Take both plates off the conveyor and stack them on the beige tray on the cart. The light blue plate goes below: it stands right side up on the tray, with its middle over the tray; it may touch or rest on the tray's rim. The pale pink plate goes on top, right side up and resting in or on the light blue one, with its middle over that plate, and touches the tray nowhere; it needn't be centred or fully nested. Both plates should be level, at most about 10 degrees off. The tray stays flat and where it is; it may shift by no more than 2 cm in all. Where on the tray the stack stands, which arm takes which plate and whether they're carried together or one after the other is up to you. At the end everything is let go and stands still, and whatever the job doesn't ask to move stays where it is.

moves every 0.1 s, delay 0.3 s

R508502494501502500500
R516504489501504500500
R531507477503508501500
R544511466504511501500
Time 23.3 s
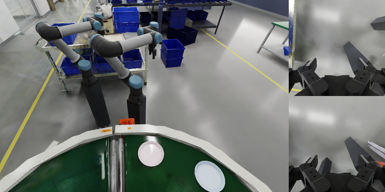C543 R519666566498600500534501406085 L385666636498600499538499408085

R558516451506515502500
R568519439507518502500
R572521428508520502500
R572523420509522501500
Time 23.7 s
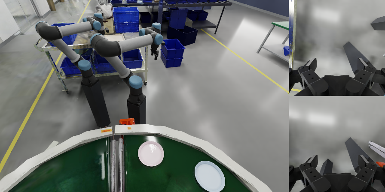C543 R526667562498600502529503404085 L385666636498600499538499408085

R565523412509522501500
R558523405509522500500
R546523399509522500500
R536523394509523500500
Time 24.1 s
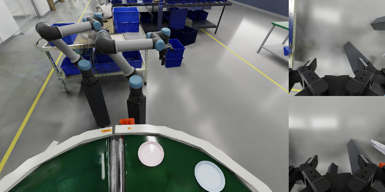C543 R544671546497600509513509401085 L385666636498600499538499408085

R527524391509523499500
R520524389509523499500
R515524389509523498500
R512523388509523498500
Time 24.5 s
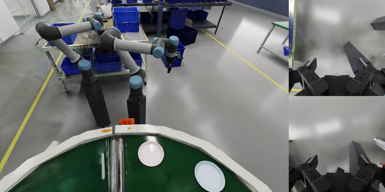C543 R557676523500599517494517402085 L385666636498600499538499408085

R510524388509523497489
R508524388509522497489
R507524387509522497483
R506524387509522496483
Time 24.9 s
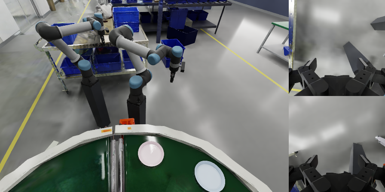C543 R563681496505597523476524406085 L385666636498600499538499408085

R506523386509523496482
R506522386508523495488
R505522386508523495485
R505522386507523495488
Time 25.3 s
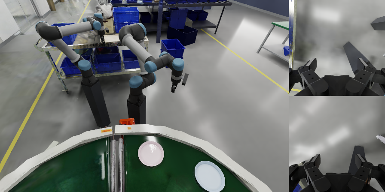C543 R565687469512595529460531414073 L385666636498600499538499408085

R505522385507523494484
R504522385507523494488
R504522385507523494484
R504523385507523493488
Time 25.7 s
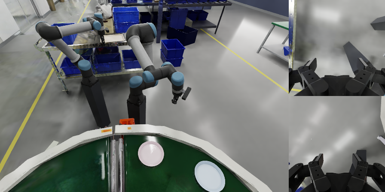C543 R568692438523592532444539427059 L385666636498600499538499408085

R504523385506522493484
R505523385506522493487
R505523385505522493484
R505523385505523492487
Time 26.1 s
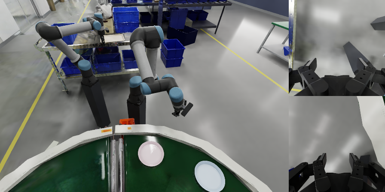C543 R569696414532589532435545439048 L385666636498600499538499408085

R504523385505523492484
R504524385504523492488
R503527386504523492486
R502530386504523491489
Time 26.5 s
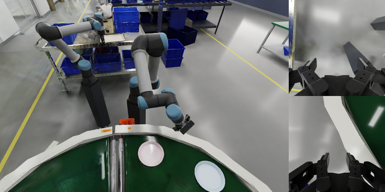C543 R571702386543586528428552454036 L385666636498600499538499408085

R501535388503523491492
R500539389503523491495
R498541399502520492500
R497542409502516494500
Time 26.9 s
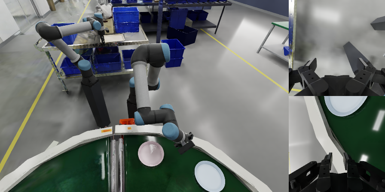C543 R572707359554581522424558470024 L385666636498600499538499408085

R497536427502511496500
R497531443501507497500
R497522463501504498500
R498515478
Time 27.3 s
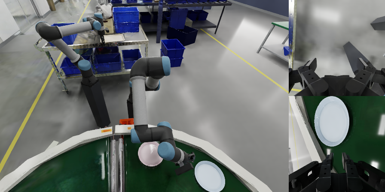C543 R573716334562577513424563483020 L385666636498600499538499408085

R498509488
R499505494
R499503497
R499503499
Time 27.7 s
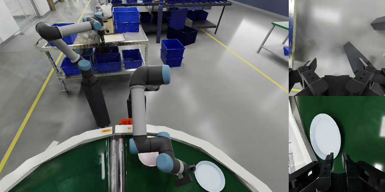C543 R573722323564576511425565487020 L385666636498600499538499408085

R499502500
R499502500
hold
hold
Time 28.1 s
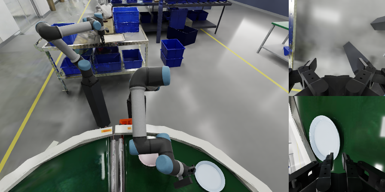C543 R572723322564576511425565487020 L385666636498600499538499408085

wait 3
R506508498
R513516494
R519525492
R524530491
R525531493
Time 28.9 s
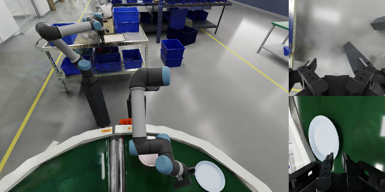C543 R572724322564576511425565488020 L385666636498600499538499408085

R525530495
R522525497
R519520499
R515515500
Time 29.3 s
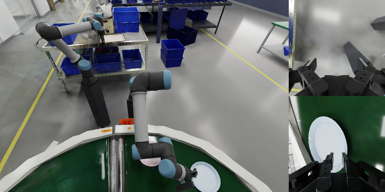C543 R577730320564576511425565488020 L385666636498600499538499408085

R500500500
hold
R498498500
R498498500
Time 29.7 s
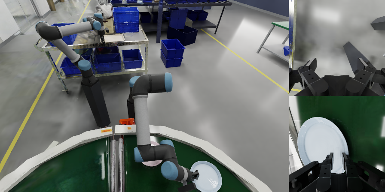C543 R580734319564576511425565488020 L385666636498600499538499408085

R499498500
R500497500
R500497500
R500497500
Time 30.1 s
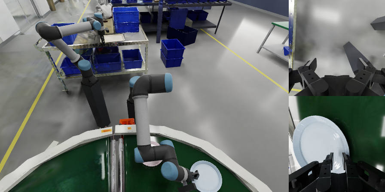C543 R580735319564576511425565488020 L385666636498600499538499408085

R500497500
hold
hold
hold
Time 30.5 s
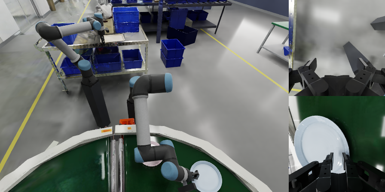C543 R580734319564576511425565488020 L385666636498600499538499408085

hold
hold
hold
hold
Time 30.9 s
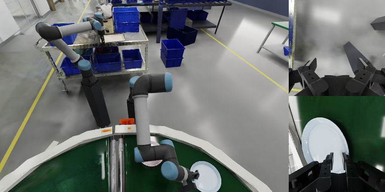C543 R580733319564576511425565487020 L385666636498600499538499408085

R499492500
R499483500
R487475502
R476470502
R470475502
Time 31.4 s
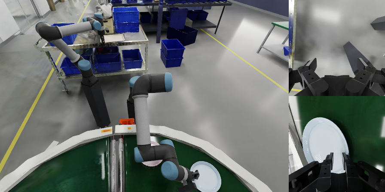C543 R580733319564576511425565488020 L385666636498600499538499408085

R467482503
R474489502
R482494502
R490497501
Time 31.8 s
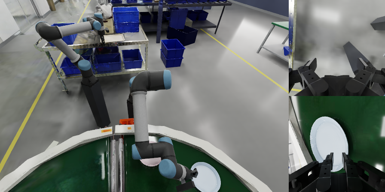C543 R575727320564576511425565488020 L385666636498600499538499408085

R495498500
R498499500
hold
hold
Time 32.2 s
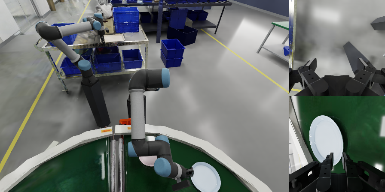C543 R570725320564576511425565488020 L385666636498600499538499408085

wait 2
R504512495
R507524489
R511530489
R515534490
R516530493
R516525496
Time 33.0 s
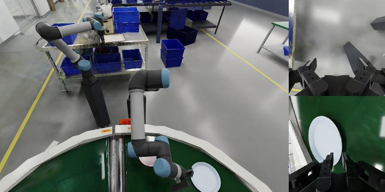C543 R570727319564576511425565488020 L385666636498600499538499408085

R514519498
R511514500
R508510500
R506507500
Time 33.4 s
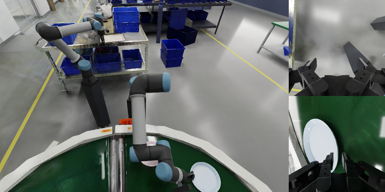C543 R573734317564576511425565488020 L385666636498600499538499408085

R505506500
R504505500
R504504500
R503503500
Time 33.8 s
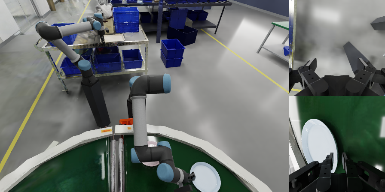C543 R574736317564576511425565488020 L385666636498600499538499408085

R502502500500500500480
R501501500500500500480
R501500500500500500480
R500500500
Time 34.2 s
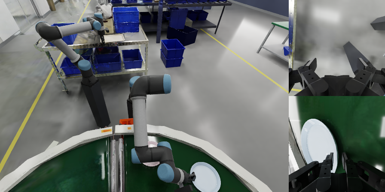C543 R575737317564576511425565488020 L385666636498600498538499408085

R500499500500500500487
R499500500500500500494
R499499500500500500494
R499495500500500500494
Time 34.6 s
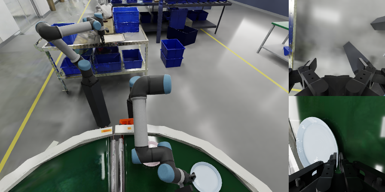C543 R576737317564576511425565488006 L385666636498600498538499408085

R499491500
R499478500
R499466499
R500446504
R500430510
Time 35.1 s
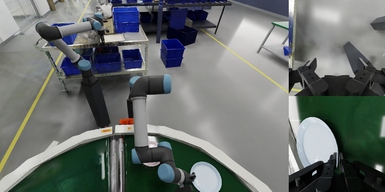C543 R576737317564576511425565488006 L385666636498600498538499408085

R501426534499495500494
R502427556499490500494
R503440581499484500494
R504453598499480500494
